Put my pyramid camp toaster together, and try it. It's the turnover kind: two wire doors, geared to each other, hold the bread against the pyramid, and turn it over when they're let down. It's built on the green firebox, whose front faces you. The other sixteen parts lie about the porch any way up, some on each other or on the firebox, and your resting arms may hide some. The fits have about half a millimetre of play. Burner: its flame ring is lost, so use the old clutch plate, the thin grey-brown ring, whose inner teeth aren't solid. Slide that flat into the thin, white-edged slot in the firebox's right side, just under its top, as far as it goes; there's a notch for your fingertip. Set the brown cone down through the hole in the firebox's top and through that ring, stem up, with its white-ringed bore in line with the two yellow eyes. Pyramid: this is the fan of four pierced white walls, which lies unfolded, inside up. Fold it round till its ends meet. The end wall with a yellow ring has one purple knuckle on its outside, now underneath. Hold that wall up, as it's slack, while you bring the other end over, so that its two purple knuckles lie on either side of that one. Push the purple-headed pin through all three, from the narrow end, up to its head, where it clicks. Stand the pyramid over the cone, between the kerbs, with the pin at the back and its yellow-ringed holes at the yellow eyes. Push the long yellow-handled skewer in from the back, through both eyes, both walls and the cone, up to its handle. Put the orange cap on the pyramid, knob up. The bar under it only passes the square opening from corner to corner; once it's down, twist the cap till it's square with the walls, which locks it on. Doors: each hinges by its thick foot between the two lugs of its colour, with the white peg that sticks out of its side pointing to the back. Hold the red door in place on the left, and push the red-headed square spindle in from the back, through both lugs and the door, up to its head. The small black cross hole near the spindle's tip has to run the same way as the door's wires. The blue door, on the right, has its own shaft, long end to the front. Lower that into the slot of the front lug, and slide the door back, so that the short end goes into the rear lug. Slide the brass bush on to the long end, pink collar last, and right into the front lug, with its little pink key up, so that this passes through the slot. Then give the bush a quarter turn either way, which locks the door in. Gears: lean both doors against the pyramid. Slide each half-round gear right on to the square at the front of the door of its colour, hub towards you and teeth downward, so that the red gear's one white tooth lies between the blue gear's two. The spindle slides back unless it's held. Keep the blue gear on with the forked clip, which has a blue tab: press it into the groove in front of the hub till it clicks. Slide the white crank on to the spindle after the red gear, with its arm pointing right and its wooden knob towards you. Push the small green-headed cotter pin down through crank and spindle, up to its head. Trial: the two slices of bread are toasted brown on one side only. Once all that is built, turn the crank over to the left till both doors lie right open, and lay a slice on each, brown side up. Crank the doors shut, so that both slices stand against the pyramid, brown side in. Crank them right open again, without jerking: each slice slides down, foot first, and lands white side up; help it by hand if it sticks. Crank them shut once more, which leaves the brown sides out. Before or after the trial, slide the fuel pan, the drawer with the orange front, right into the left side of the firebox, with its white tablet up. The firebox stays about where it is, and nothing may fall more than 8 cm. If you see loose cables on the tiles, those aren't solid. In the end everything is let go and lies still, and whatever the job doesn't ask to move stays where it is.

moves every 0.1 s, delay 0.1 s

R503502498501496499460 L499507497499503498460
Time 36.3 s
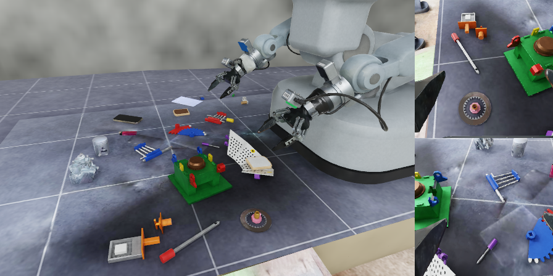C528 R504591506429560462453500588102e628512579 L536588405420558483479500598101e680514430

R506505495502492498460 L499515494499506495460
R513510491504485496460 L497531485497513490460
R518515487506478495464 L496543480496518487460e477514435
R520517486506474496475 L495550473495520486470e469513426
R521518485505474496487 L496552475496522486482
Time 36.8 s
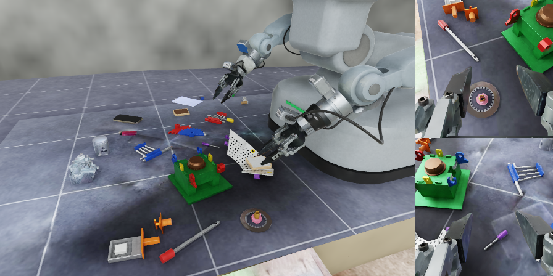C528 R511596500447567447428498570040e618510589 L535604399429571499505506600036e672518411

R522519485504474496500 L496553476497523486495
R522518485503473496500 L496554474498523487500
R519517486501474498500 L497551476499522488500
R517516488500476499500 L498548476499520489500
R515514491500482498500 L498538481499515492500
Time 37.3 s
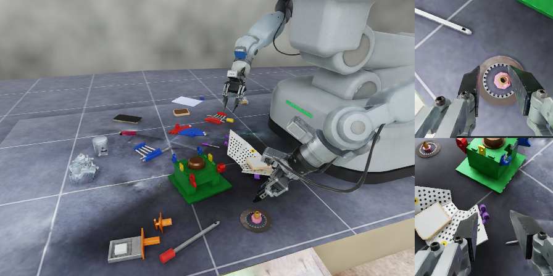C528 R523604492479570432405500530037e598510600 L533629390450584523546502589031e652522384

R510511494500487499500 L499529484500511495500
R506507496500491500500 L500519491500508497500
R504505498500495500500 L500512491499504497500
R502502499 L500506497
R502501500 L500502499
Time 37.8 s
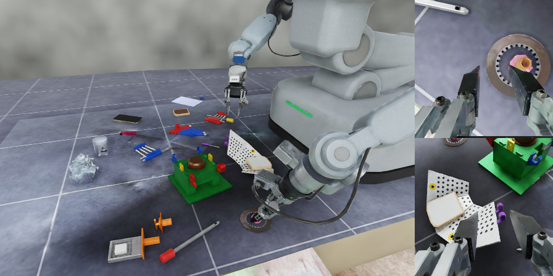C528 R526607490489570430401501516037e589511601 L532637385458586528556500583031e640524378

hold
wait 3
L501504501
L500506501501499500500
L500508501
L500508501501498500500
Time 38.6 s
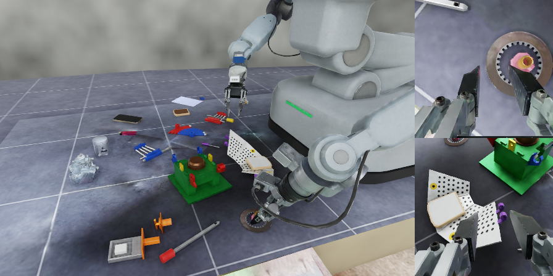C528 R526607490489570430401501516037e589511602 L533639385459586529556499583031e639525378

L500508501
L499508501500498501500
L499508500
L500508501501498500500
L501508500
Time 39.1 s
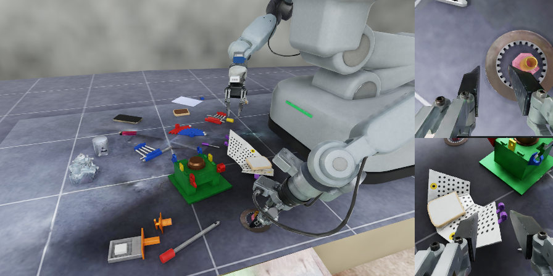C528 R526607490489570430401501516037e589511602 L533643385457586528553499585031e638527380

L499507501
L498507501
L497507502
L496507502
L497506502
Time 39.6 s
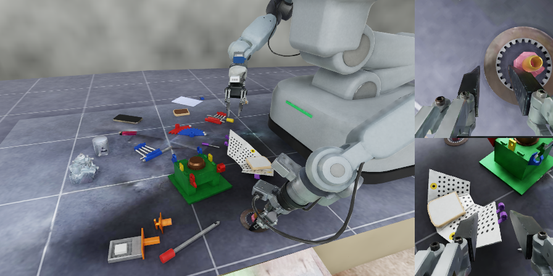C528 R526607490489570430401501516037e589511602 L532646386457586528553498585031e637529381

L498505501
L500504500
L500503500
L500500500
hold
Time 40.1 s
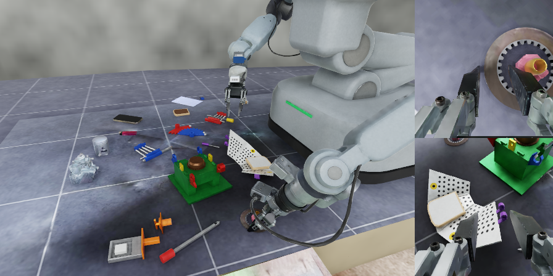C528 R526607490489570430401501516037e589511602 L531647387457586528553498585031e636529382

hold
hold
L500500500500500500470
L500500500500500500470
L500500500500500500480
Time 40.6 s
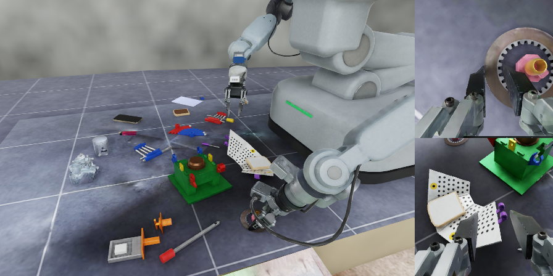C528 R526607490489570430401501516037e589511602 L532647387457586528553498585017e636529382

L500500500500500500485
L500500500500500500485
L500500500500500500485
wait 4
L500494500
L500487500
L499475500
L499466501
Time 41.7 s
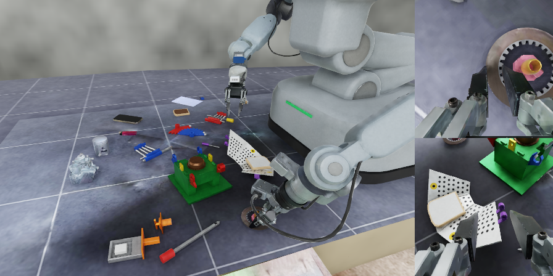C528 R526607490489570430401501516037e589511602 L532643387458586528553498585017e638528381

L501469512
L503477523500502501490
L508487537500503501490
L510492541500503501490
L511504542500503501490
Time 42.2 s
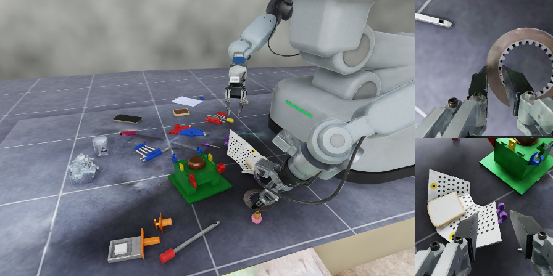C528 R526607490489570430401501516037e589511602 L535634398458586528555499584017e644525381

L509514539
L507522527
L505525517501501500490
L503522504
L500516499
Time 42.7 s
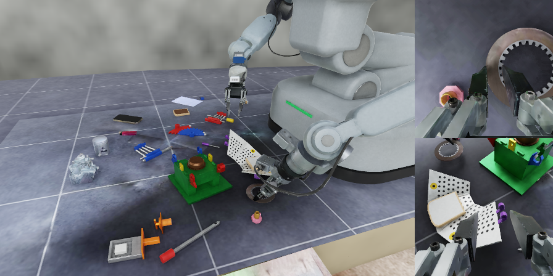C528 R526607490489570430401501516037e589511602 L538643410458586530557499582017e646528387

L499511498
L499509500
L499506500
L498504500
L499502499
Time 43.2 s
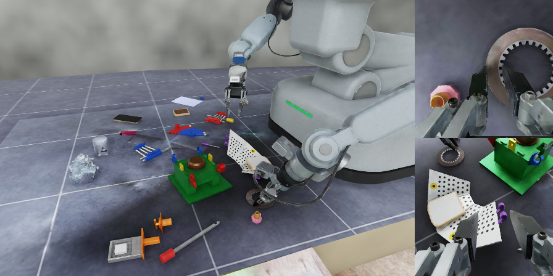C528 R526607490489570430401501516037e589511602 L538647410458586529557499582017e644530388

hold
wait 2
L499500500500500500514
L499500500500500500510
L499500500500500500508
hold
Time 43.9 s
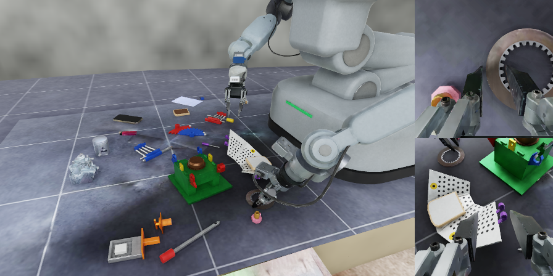C528 R526607490489570430401501516037e589511602 L538647410458586529557499582026e644529388

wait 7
L503495498
L505489496
L507479494
L507471493
L494459502500496501500
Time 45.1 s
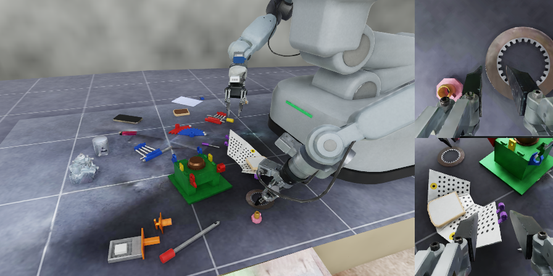C528 R526607490489570430401501516037e589511602 L540641408458586529556499583026e647527387

L482449511500493502500
L469446521500492504540
L464450523500490504540
L457462529501487504532
L452471530502486505513
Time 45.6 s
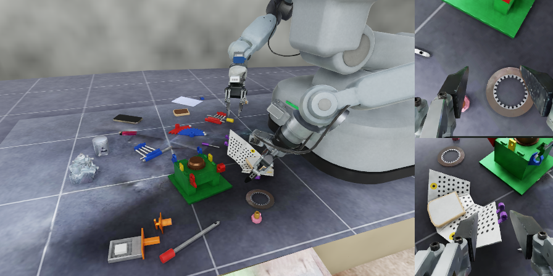C528 R526607490489570430401501516037e589511602 L527620415452585520540501592065e648528389

L448484533502485505500
L449494532502485505500
L455503532501486502500e445506471
L454507526499486502500e450517502
L463505529501490503500
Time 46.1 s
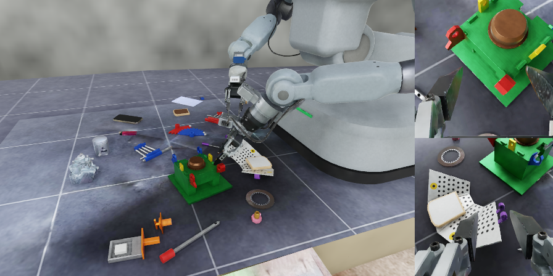C528 R526607490489570430401501516037e589511602 L501616430441580508514501599068e633537394

L471502522502491503500
L481500510501493502500
L487499506501496501500e486503500
L494500499e490498491
L497500498
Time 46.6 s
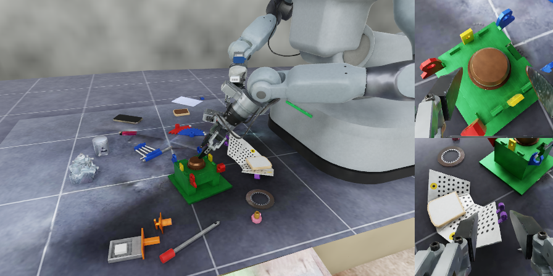C528 R526607490489570430401501516037e589511602 L492616436438578504504499600068e624543403

hold
hold
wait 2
L500508498
L500515498
L501518498499499499500
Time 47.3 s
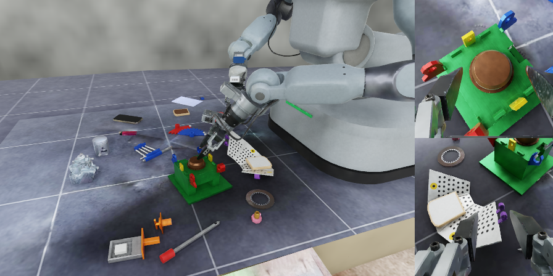C528 R526607490489570430401501516037e589511602 L492619436438578503504499600068e622543401

L501514499e492498491
L500507501e491496487
L498505499
L495505501
L495506501
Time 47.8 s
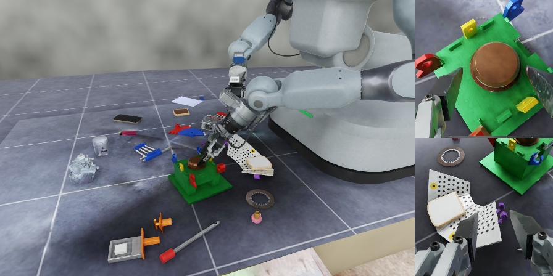C528 R526607490489570430401501516037e589511602 L491624435438579502503500600068e619542398

L497504501e491497490
L497504501e489496488
L496505500
L497505501
L499503501500500500460
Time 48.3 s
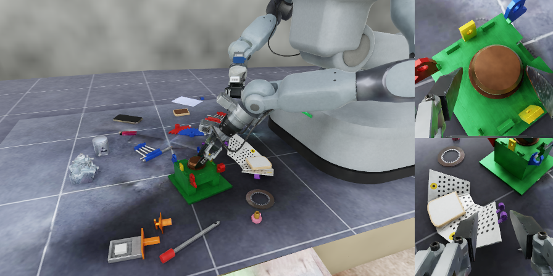C528 R526607490489570430401501516037e589511602 L489626435438579502503500600068e615542396

L499500502500500500460e497498496
L499499502500500500460e497498496
L499499501500501501460
L499500500501500501460
L500500500500500500460
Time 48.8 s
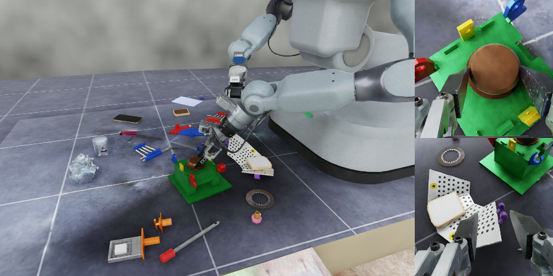C528 R526607490489570430401501516037e590511601 L489626436438578502503500600054e614541395

hold
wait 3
R512503496 L500495500
R524505491 L500490500
R544508481499499498500 L498481500
R554510475499498498500 L497474499e498493486
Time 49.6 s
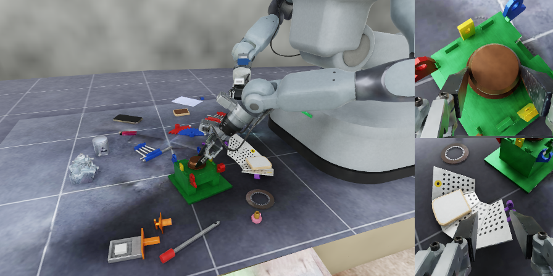C528 R534609488490571430401501516037e593512600 L490624436439579502504501600054e615541394

R557514468498496497500 L497463500e497491482
R554515464497496496500 L497455501
R544515457497495496500 L495450504
R538513450498494495500 L494449502501501503490
R522510443499494495500 L498468489503512506490e497466449
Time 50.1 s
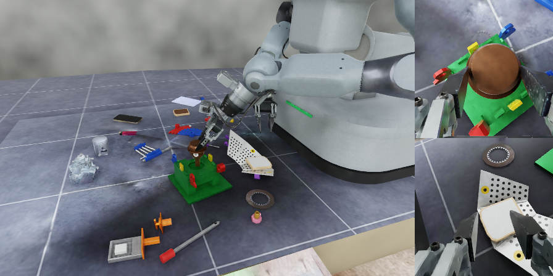C528 R560617469500569428401508507037e599520590 L490605435439579502504501600054e615534384

R513507438500494496500 L501486479506522509490e499443425
R494508438501498500500 L504499462503525510490
R484511439501501502500 L504500467505526511490
R471518447501504505500 L506503469505526511490
R464524453501506507500 L505505464504523512490
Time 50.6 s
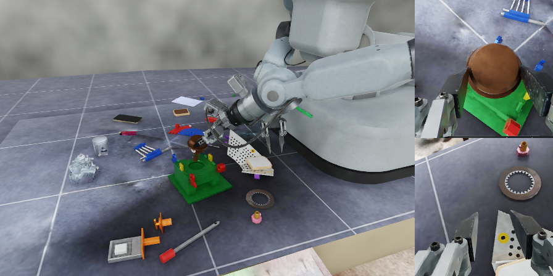C528 R557622439501570428400507505037e594537569 L493601425435564540548494587054e617515363

R461530462502505505500 L502504470503518511490
R462532466501502502500 L502505474502513508490
R463529475e463515470 L500502484502508506490
R469526481e463510477 L499501490501504504490
R480519489 L499499498501502502490
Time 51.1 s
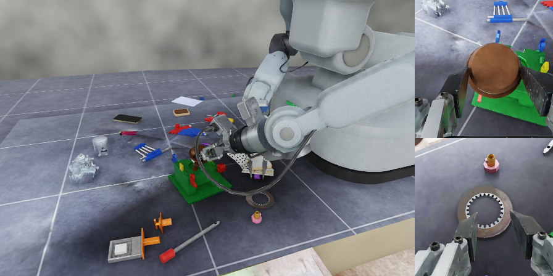C528 R539636423495570429400502509037e584546551 L494603415437553557566499575054e616510359

R488512492 L498498501
R495505496 L498497502
R498501497e492500501 L498496503
Re494500502 L498496502
L498496502
